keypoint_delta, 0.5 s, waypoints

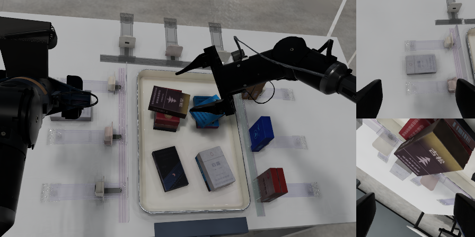R 150 580 382, -74 67 0, 45 50 -74, 77. L -110 460 278, -3 77 63, 100 0 5, 72. Camera 719, 19 87 46, 98 -21 0

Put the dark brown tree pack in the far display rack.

R533522488536522551448454494 L500500500496500499505500500
